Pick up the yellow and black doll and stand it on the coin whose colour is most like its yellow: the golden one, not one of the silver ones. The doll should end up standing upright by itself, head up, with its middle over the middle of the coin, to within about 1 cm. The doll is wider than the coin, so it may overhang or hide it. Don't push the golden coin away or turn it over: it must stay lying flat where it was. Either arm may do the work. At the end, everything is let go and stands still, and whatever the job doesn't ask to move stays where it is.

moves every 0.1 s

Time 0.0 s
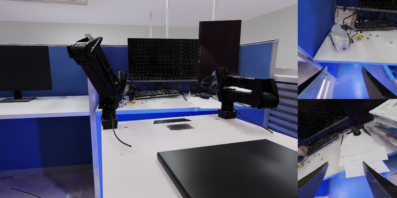C511 R597546550494533594594533495085 L452555525480543588597500523086

L505498510498498500479
L509496520497496500479
L512490529498493499489
L514487533498491498500
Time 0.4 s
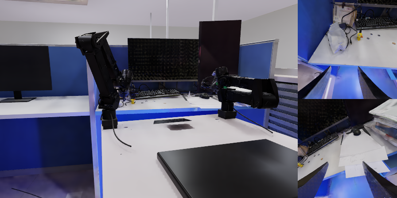C511 R597546550494533594594533495085 L456554531477548585597502525066

L515488534497490498500
L507495519497493499500
L507497518497493500500
L511496524496492500500
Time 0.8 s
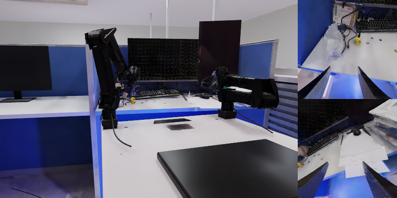C511 R597546550494533594594533495085 L462551543470552580594502534066

L515492531496491499500
L507496518497493500500
L507498517496493500500
L510497524495492500500
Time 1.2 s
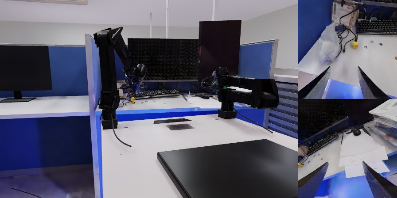C511 R597546550494533594594533495085 L467550553465556575591503541066

L514495531495491500500
L507498517496493501500
L504501517496493501500
L505500522496493501500
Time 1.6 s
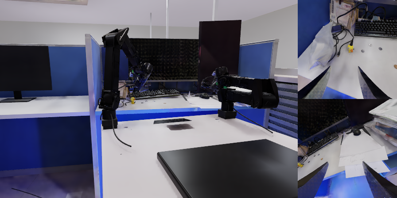C511 R597546550494533594594533495085 L472549563460561569588505547066

L505500524497493500500
L502500518497493501500
L500500512498495501500
L497501509498496501500
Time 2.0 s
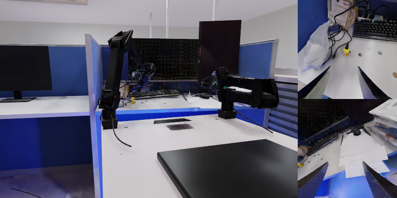C511 R597546550494533594594533495085 L475550570457564564586506551066

L495502509498496501500
L495503508499496501500
L495503506499496501500
L496502506499497501500
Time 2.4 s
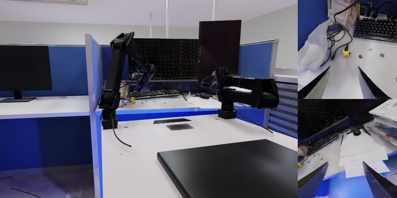C511 R597546550494533594594533495085 L474552573455565561584508554066

L496501506499497501500
L496501506499497501500
L496501505
L496500502
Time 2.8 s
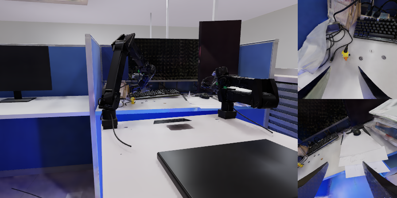C511 R597546550494533594594533495085 L473553575454566559583509555066

L497498500
L498498500
L498498500
L498498500
L498498500
L498498500
hold
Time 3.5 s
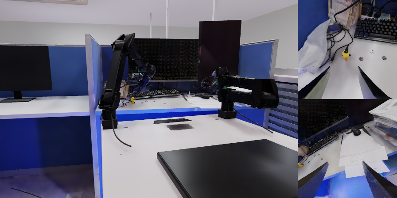C511 R597546550494533594594533495085 L473553575453565559582509556066

hold
hold
hold
L494509509
L488519517
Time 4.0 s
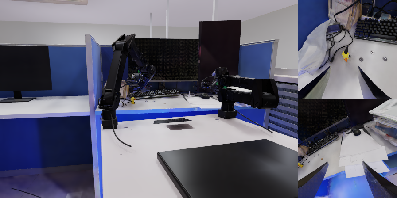C511 R597546550494533594594533495085 L472555577452565559582509557066

L486524520
L490520518
L495515516
L499511514
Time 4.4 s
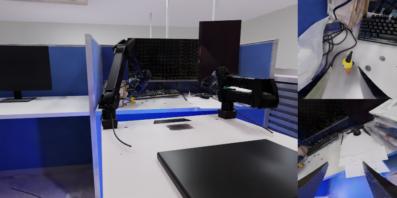C511 R597546550494533594594533495085 L466562582451565558581510558066

L499508510
L499507508
L500506507
L500507507
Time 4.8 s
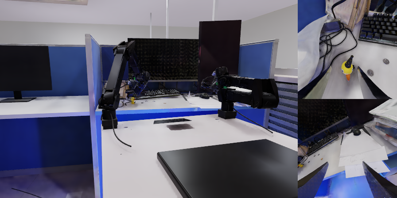C511 R597546550494533594594533495085 L464565585451565558581510558066

L501506507
L501506507
L500506506
L500505505
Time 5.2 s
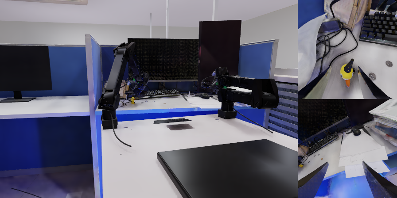C511 R597546550494533594594533495085 L463567587451565558581510558066

L502503504
L503502503
L504501502
L504501502
L504501502
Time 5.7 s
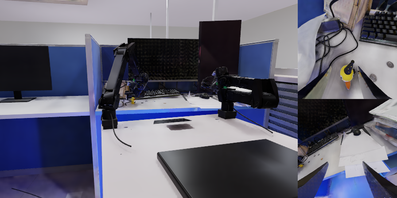C511 R597546550494533594594533495085 L463567587451565558581510558066

L504501502
L502501501
hold
hold
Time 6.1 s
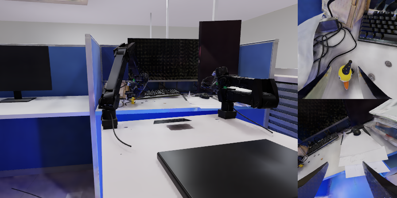C511 R597546550494533594594533495085 L464568588453565559582509556066

hold
hold
L500500500500500500460
L500500500500500500460
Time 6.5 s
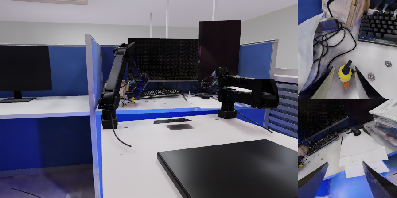C511 R597546550494533594594533495085 L464568588453565559582509556042

L500500499500500500460
L500500500500500500468
L500500500500500500475
L500500499500500500475
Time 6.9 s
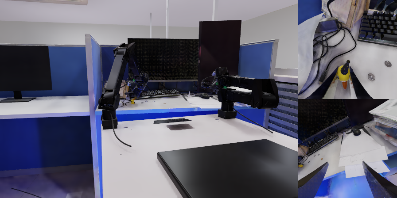C511 R597546550494533594594533495085 L464568588453565559582508556026

L500500499500500500475
L501492499
L502483499500501500490
L513475500500507500490
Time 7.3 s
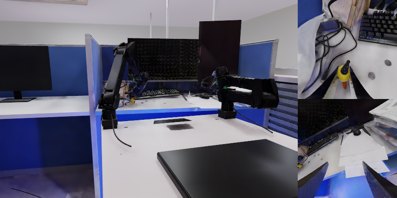C511 R597546550494533594594533495085 L464565587453566559583510555026

L523469503501512500490
L534476503501516500490
L538485503500517500490
L534490503500514500490
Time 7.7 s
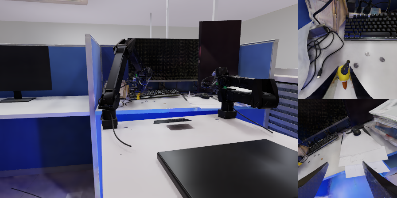C511 R597546550494533594594533495085 L476559588465567566592510538026

L534491503502514499490
L537492503502514499490
L534493503502513499490
L535495504502514499490
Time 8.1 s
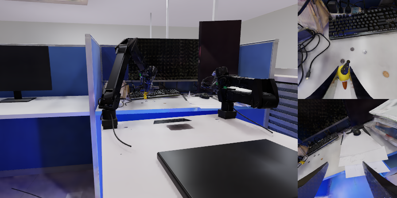C511 R597546550494533594594533495085 L489558589478567571597509522026

L537499504501515500490
L535500504501513500490
L534501503501513499490
L529501504502512499490
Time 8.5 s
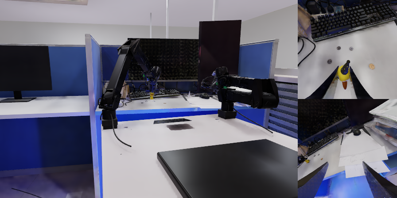C511 R597546550494533594594533495085 L500559589489567573599509507026

L526500503502510499490
L523499503502509499490
L517498503502506499490
L514498504501505499490
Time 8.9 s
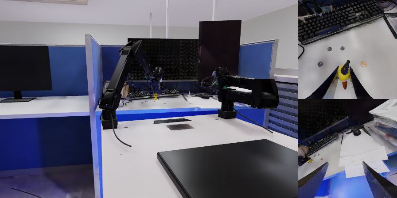C511 R597546550494533594594533495085 L508561590498567574600508495026

L512499503501504500490
L512500502501504500490
L511501501501504499490
L511500502501504499490
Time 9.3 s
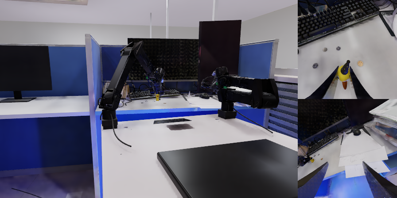C511 R597546550494533594594533495085 L512562590501567574599509491026

L511498503502504499490
L511498502502504499490
L508497502502503499490
L505497503
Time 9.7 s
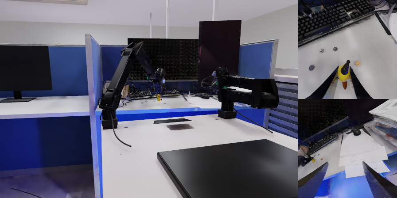C511 R597546550494533594594533495085 L514562590504567574599508487026

L503497503
L503497502
L503496503
L503496503
L503497502
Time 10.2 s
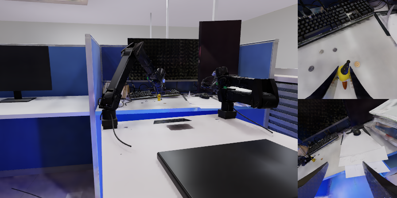C511 R597546550494533594594533495085 L514562591504566575599508487026

L502499501
hold
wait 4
L508500503
L516501506
